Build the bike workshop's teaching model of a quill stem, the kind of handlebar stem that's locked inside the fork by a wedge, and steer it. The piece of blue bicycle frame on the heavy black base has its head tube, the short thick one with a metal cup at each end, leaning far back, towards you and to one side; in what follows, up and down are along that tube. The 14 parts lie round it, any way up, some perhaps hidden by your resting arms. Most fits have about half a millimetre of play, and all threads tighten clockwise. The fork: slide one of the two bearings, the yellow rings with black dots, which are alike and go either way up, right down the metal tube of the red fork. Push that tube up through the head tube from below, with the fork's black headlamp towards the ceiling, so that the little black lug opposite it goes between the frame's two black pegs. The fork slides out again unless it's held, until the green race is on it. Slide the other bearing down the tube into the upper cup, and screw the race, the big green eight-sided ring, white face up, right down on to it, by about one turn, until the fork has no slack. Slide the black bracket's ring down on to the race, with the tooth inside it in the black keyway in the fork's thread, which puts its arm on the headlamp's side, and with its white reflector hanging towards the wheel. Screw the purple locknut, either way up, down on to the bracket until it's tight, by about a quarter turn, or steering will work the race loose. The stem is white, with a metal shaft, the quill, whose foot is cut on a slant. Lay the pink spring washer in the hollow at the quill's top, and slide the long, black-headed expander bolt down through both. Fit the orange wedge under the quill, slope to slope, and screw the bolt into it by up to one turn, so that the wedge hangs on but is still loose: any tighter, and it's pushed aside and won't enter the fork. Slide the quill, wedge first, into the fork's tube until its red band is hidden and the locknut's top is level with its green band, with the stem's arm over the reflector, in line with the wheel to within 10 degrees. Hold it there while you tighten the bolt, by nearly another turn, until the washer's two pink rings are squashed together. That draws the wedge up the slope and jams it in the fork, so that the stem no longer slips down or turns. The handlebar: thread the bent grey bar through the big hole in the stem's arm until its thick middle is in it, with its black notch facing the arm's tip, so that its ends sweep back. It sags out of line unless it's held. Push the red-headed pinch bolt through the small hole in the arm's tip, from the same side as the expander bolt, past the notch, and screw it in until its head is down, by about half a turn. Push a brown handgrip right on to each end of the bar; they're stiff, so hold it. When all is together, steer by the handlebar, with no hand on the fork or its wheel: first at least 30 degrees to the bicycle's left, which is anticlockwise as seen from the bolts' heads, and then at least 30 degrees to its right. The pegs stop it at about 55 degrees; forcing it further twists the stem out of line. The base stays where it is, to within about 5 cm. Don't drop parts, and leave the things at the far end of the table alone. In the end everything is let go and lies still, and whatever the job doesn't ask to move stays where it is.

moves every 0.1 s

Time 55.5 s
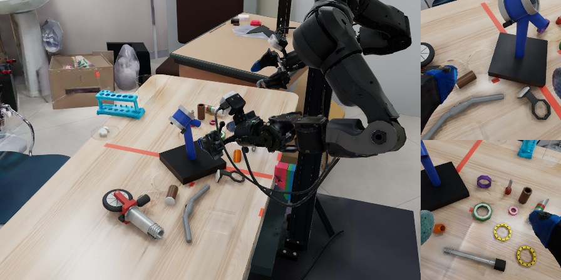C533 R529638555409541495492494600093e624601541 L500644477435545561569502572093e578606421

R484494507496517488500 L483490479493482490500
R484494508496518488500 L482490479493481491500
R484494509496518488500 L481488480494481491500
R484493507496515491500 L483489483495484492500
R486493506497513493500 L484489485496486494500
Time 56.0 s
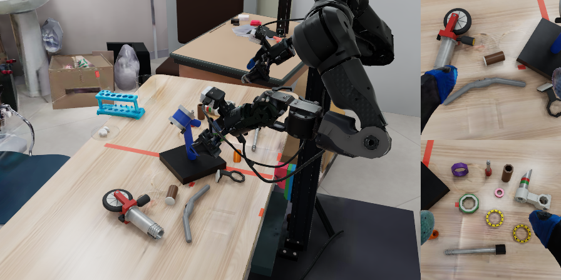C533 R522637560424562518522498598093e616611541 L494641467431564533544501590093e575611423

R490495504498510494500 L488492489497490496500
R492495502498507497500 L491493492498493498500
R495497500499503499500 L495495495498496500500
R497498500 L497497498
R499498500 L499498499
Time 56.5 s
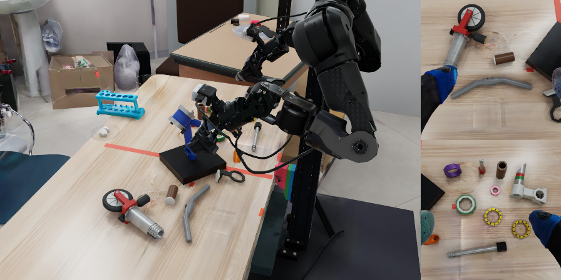C533 R520637561428566523529499596093e610616542 L491639465430567526536502593093e571614424

hold
L500499498
L499499498
hold
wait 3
R499511501497502495468 L496505500496506500460
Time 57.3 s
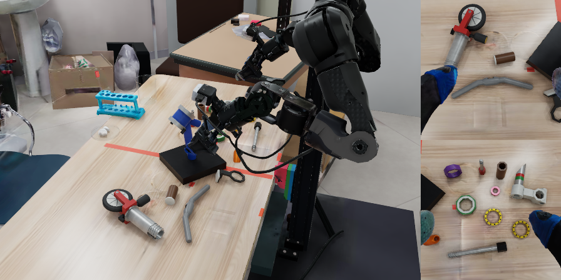C533 R520636561428566523529499596093e610617542 L491639464430567525536502593093e571614424

R498522503495504489468 L492509500493512501460
R497534505492506483481 L488516499489518501460
R496541506490507480500 L486520499487522501477
R496544507490508479500 L485522498486523501490
R496545507490508479500 L484522498485523501500
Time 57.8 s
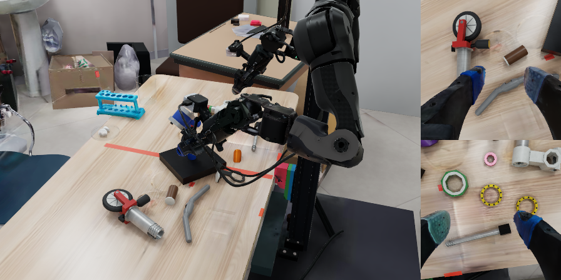C533 R518655565456588518541502591063e593623547 L484647463439572533566523572038e559610418

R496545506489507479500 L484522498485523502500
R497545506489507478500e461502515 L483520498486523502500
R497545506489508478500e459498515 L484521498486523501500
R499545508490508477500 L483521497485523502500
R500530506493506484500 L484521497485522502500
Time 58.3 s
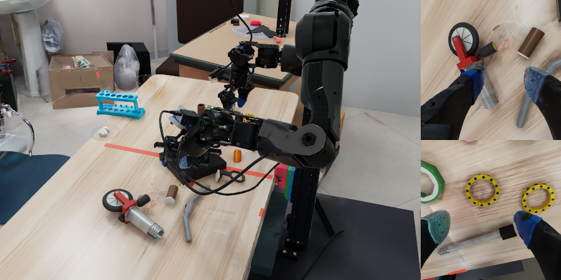C533 R516677569492600505554500584063e575624552 L475656463450579537586540530038e545608416

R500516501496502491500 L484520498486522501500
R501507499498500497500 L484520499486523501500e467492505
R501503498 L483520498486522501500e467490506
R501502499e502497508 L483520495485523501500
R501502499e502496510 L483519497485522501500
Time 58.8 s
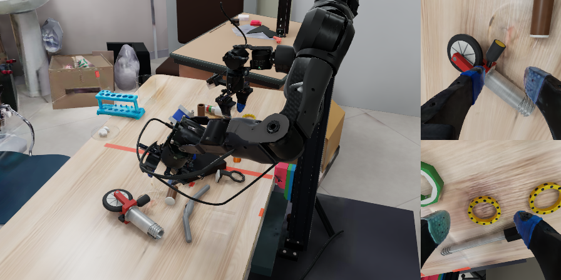C533 R516680568497600501555501584063e571623553 L466666461462587532587545481038e531605420

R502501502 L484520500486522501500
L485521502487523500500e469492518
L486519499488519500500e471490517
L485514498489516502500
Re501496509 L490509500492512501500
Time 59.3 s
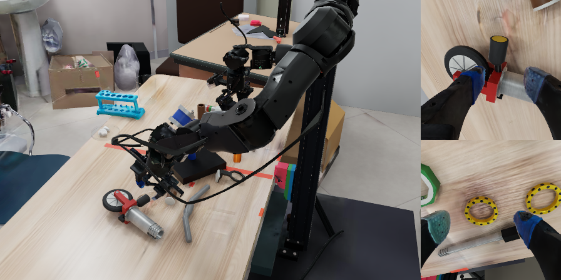C533 R516680568497600501555501584063e571622554 L458674461470592524573538443038e519603427

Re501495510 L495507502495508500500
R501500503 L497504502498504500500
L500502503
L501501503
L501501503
